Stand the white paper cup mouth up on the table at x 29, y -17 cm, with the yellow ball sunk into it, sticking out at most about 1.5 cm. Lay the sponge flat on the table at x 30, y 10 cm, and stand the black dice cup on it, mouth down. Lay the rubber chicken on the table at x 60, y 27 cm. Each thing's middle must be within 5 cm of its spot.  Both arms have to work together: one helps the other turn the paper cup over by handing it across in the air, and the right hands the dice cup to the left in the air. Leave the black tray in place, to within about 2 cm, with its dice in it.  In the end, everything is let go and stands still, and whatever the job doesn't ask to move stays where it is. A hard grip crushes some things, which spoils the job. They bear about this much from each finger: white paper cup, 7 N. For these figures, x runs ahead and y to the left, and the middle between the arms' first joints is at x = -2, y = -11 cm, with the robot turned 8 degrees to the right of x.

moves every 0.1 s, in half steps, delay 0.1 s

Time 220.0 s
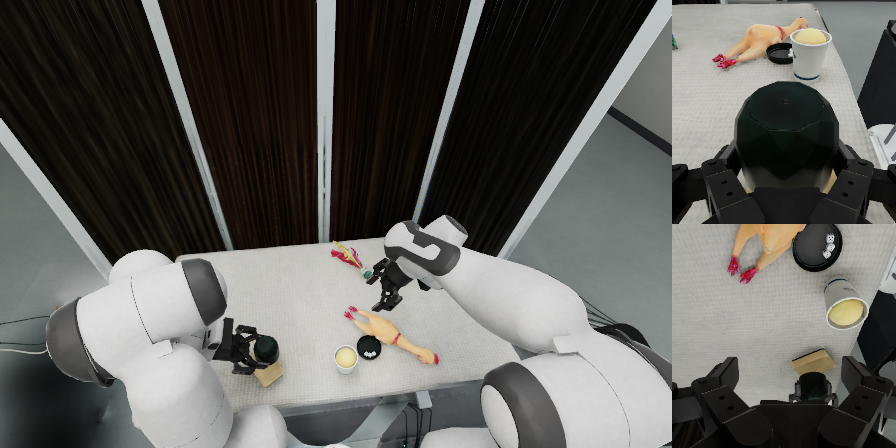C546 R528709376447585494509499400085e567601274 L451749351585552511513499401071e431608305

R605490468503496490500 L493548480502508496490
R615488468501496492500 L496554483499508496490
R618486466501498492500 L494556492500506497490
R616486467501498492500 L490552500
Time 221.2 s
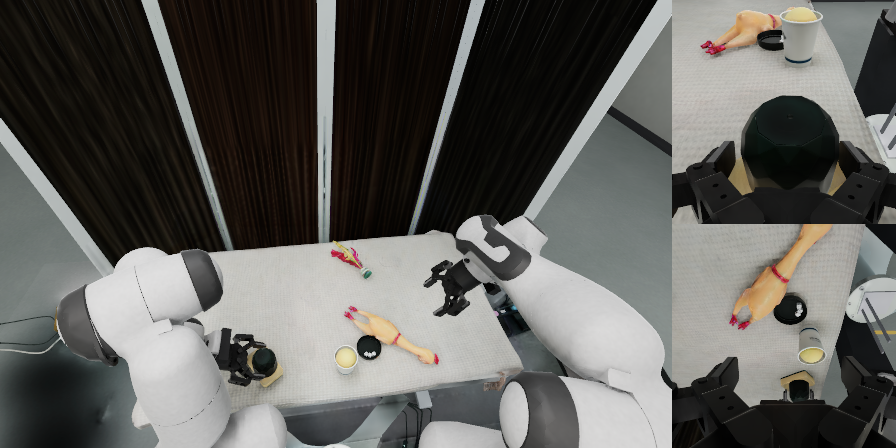C546 R569701368448585496509500400085e571601264 L449757348586551509511500401085e426613313

R610482476500498493500 L501476502
R609484477498498494500 L503442500
R583490483497496492500 L503436500
R577494485497496492500 L502412499
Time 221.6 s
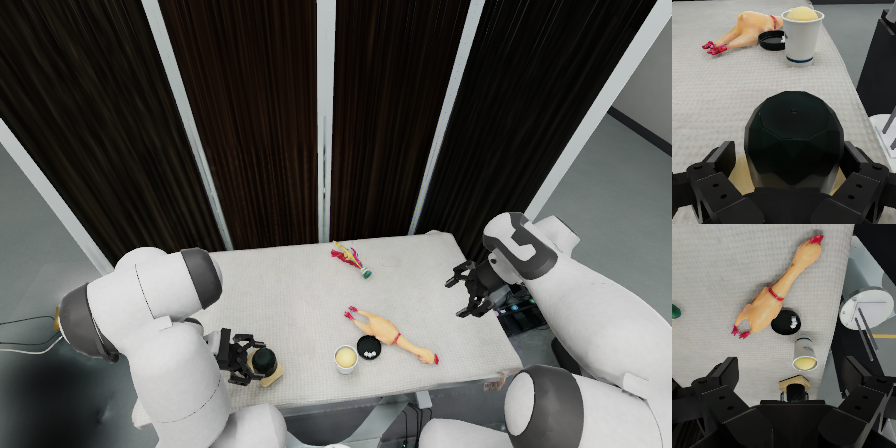C546 R582697366447585497509502400085e572601264 L449757348586549510511501401085e426613314

R570500488497496492500 L500398493
R568502486495496493500 L502392486
R565506488495496493500 L503398480
R561508489494496492500 L505410477
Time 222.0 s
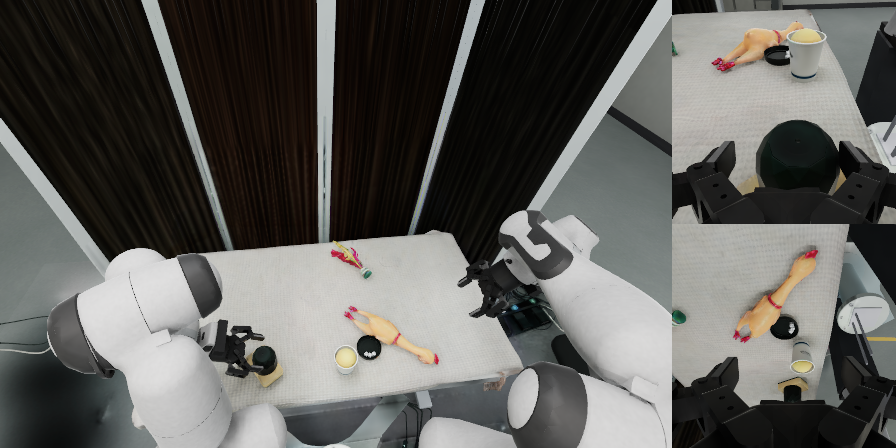C546 R589695364448585498508503400085e573601264 L448748351587548510510502401085e428609307

R555508491494496492500 L509424474
R550510491493496493500 L509436474495500503500
R546510492494496495500 L509446474494500502500
R544510493494496495500 L509452474494500502500
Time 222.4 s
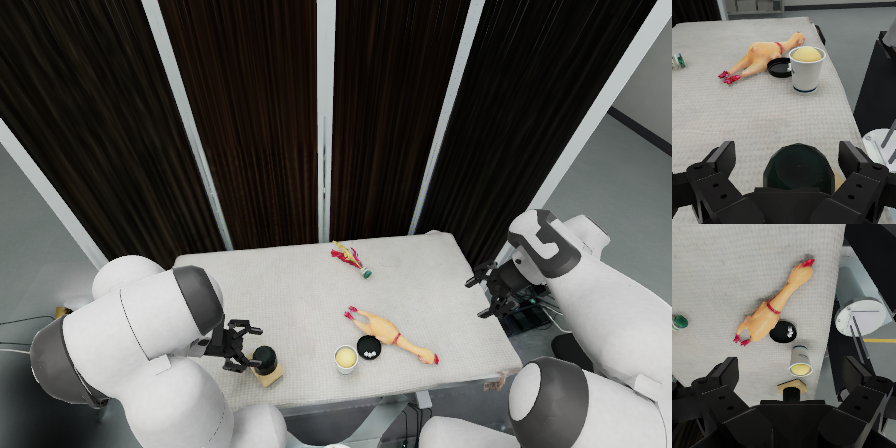C546 R594694364448585498508503400085e573601264 L448740351587549511511502401085e432605298

R543512492495496493500 L506456474494500502500
R543512492494496492500 L506456474494500502500
R542510490494496492500 L506456474494500502500
R537510491493496493500 L507460475494500502500
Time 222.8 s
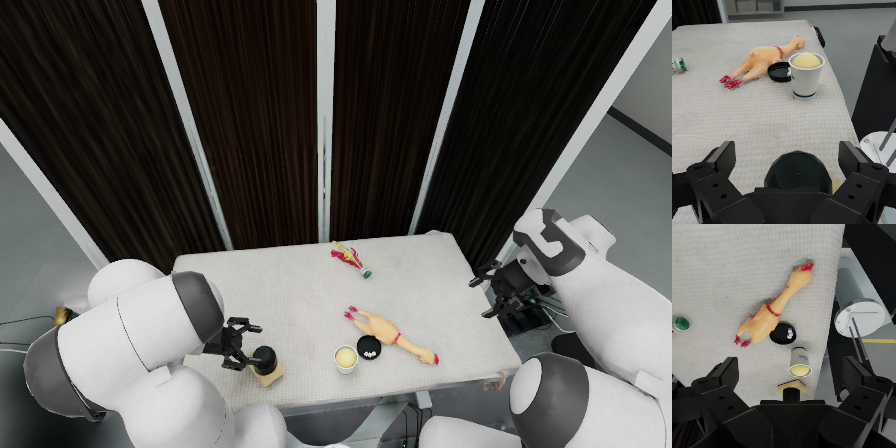C546 R596694363448585498508503400085e574601265 L448737351587549510511502401085e433604294

R533512491494496495500 L509466474494500502500
R531512492494496495500 L509472474494502502500
R529514492495496493500 L508476473494502502500
R529514492494496492500 L508476473494502502500
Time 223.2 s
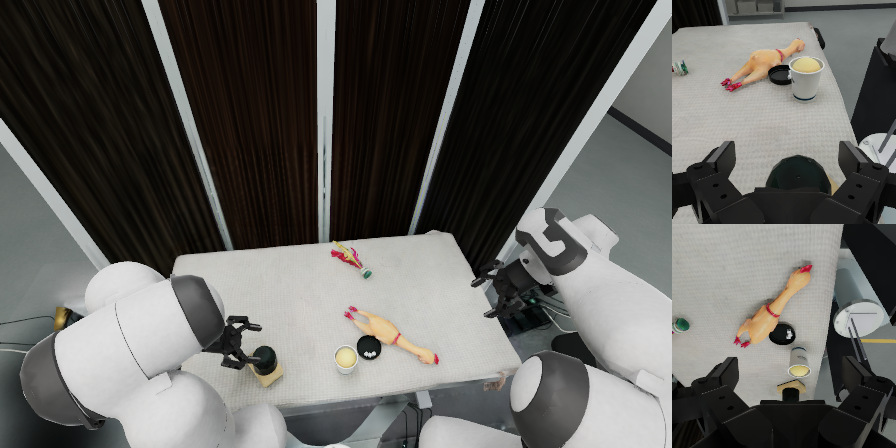C546 R597693363448585498508503400085e574601266 L448735351587549510511502401085e434603292

R527514493494496492500 L507478475494500502500
R524512495494496495500 L506478481
R514508500 L503478490
R507504500 L502482499
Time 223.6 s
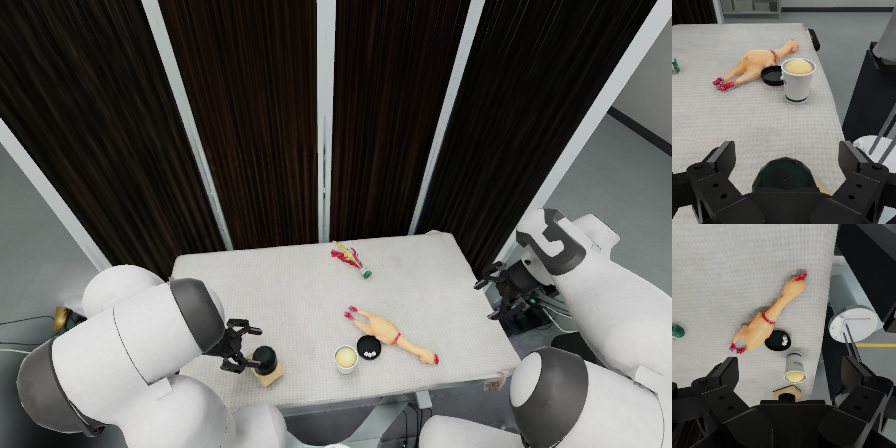C546 R600695362450586496510501400085e574601267 L449734348587549508510499401085e435603290

L501486504
L499494506
R496496498 L500502503
R496496498 L500506503
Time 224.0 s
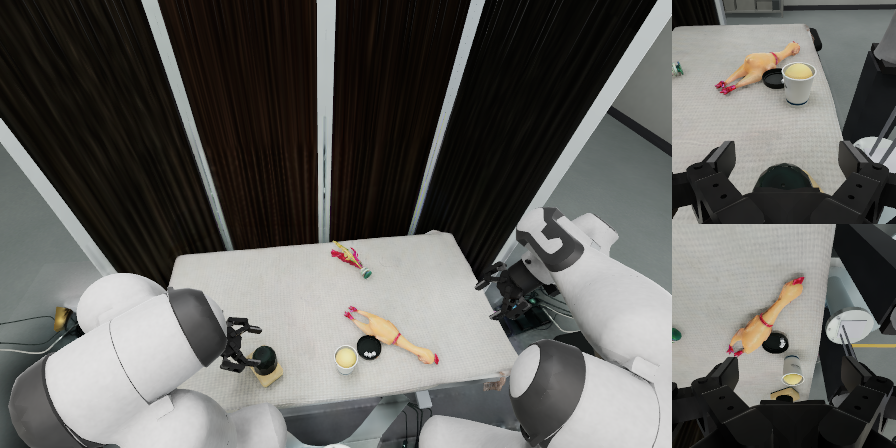C546 R601695363450587494511499401085e575601269 L449731348586550510511500401085e437602285

R496498498 L498508501
L500508503
L498508501
L498508501
L498508501
L498508501
L497508502
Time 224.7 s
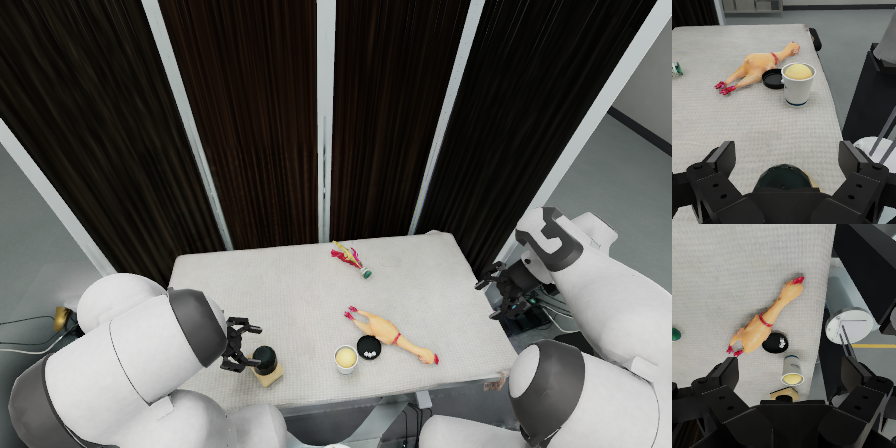C546 R601695363450587494511499401085e575601269 L450731348586550509511500401085e437602285

L498506504
L496504505
L496502505
L496500505
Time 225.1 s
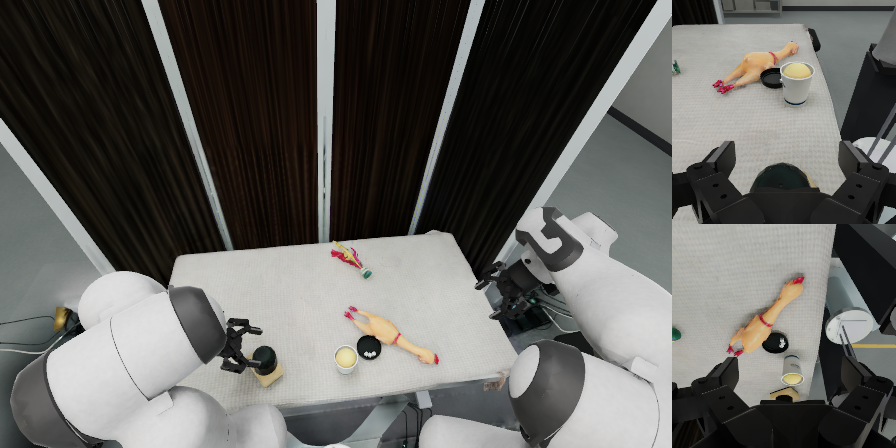C546 R601695363450587494511499401085e575601269 L450732347586550509511499401085e436602286

L498500504
hold
R498502497
hold
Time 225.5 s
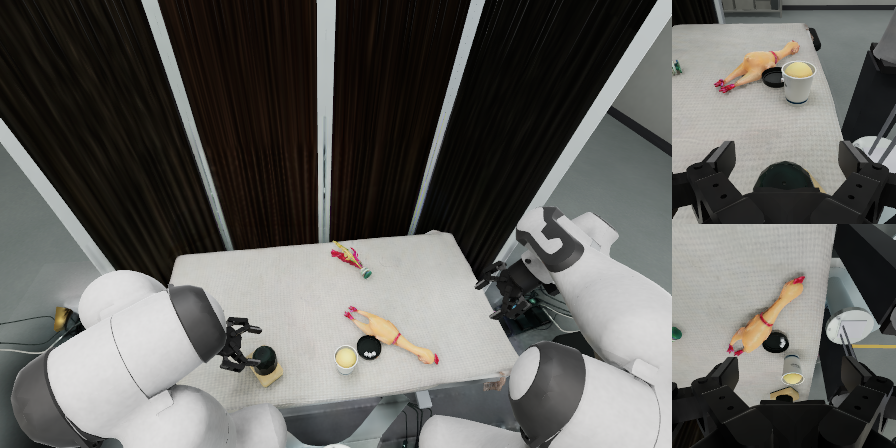C546 R601695362450587494511500401085e575601268 L449732348586550509511499401085e436602287

hold
hold
hold
hold
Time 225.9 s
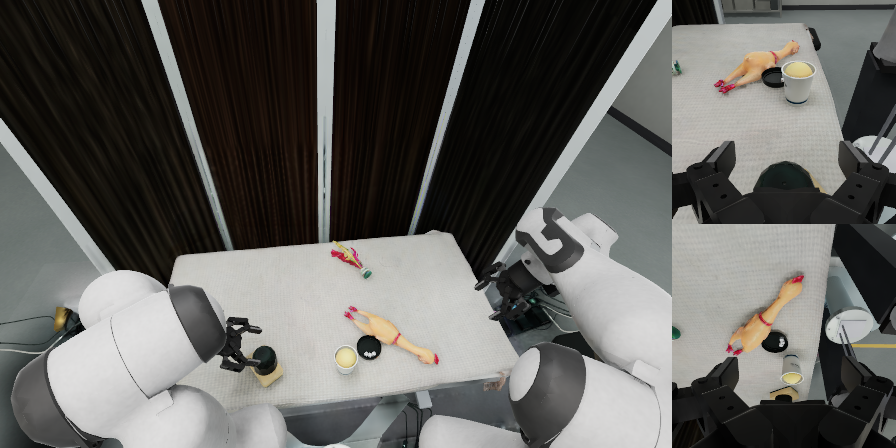C546 R600695362450587494511499401085e575601268 L449732348586550509510500401085e436602287

L503502500498502501500e501500502
L505504507493508505500e501502509
L510510515488518511500e502504523
L517516527479528519500e504506541
L527522542471538528500e508510560
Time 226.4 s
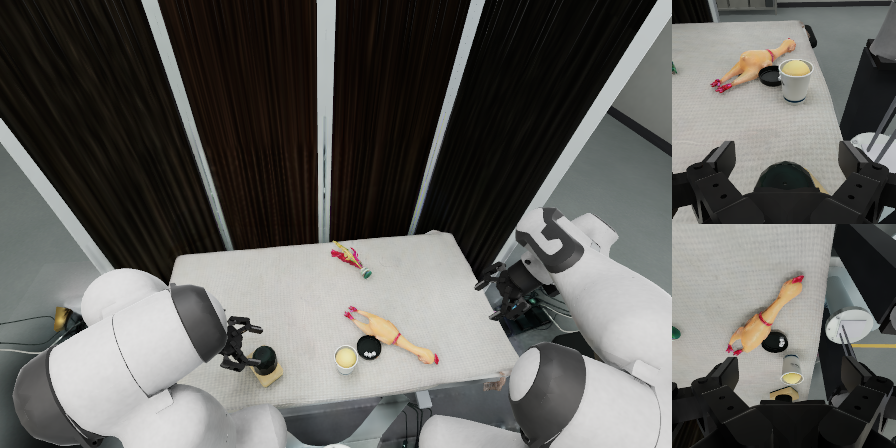C546 R601695362450587494511499401085e575601268 L450733348585552505506499400085e436602288

L540526560467546536500e514516578
L554530577465552544500e524522593
L570534592467554550500e537528604
L593538603471556560500e553534609
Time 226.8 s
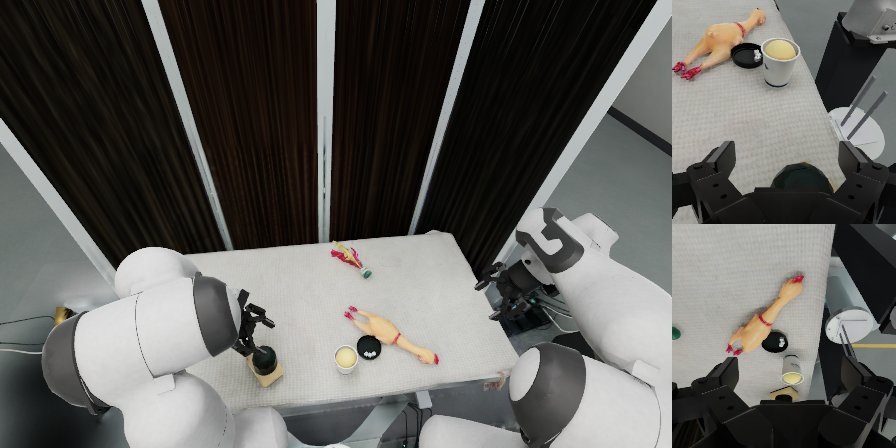C546 R601695362450587494511499401085e575601268 L456735355573565478484485402085e439604296

L617538613480556565500e573540610
L642536618491552567500e589544601
L670530615503548567500e601548588
L697524605512544562500e611550573
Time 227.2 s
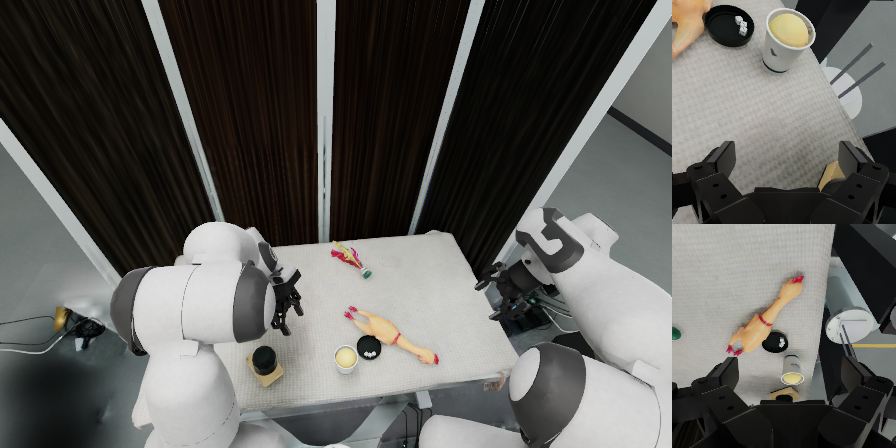C546 R601695362450587494511499401085e575601268 L475740370539580455463469412085e450608309

L720518589523542557500e615552556
L733512570529536548500e618554539
L736508549533532540500e615552524
L726502529535526532500e607550513
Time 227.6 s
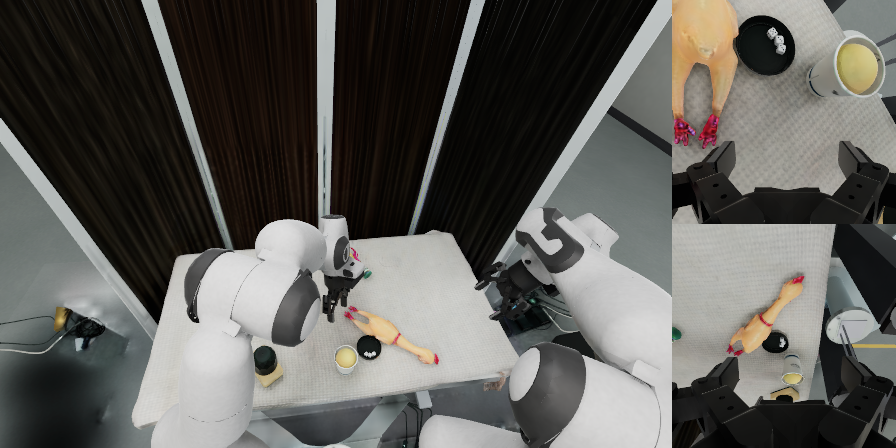C546 R601695362450587494510500401085e575601268 L509743380504591459451467420085e467615316

L706498514533520523500e593546503
L677496504530514515500e577538497
L637492503524508510500e557530497
L587490509519502506500e533520499
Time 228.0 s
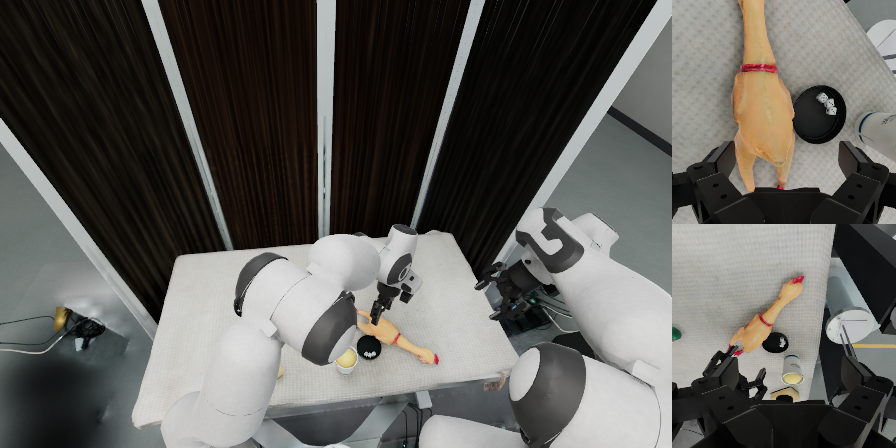C546 R601695362450587494510500401085e575601268 L542745379489596475442473423085e482622316

L542490517512496504500e514510502
L511488522508492501500
L495486523506490501500
L492486520506490501500
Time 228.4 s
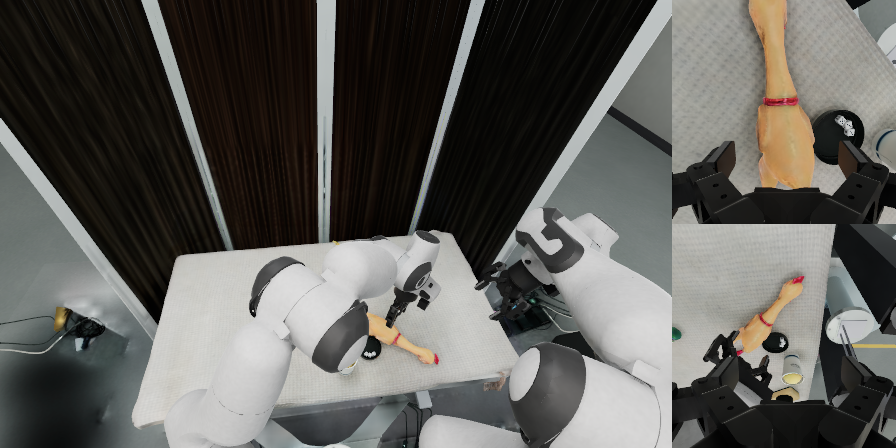C546 R601695362450587494510500401085e575601268 L551745378487597480440476424085e487624316

L493486517506492501500
L496486515504492502500
L498486511504494502500
L499488506
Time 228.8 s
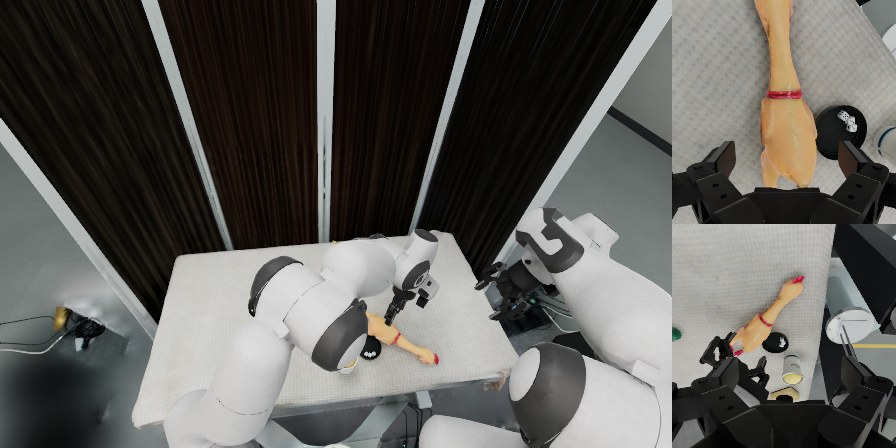C546 R601695362450587494510500401085e575601268 L550745380487597481441477422085e486624316

L500490500
L498494494
L497496492
L495496493
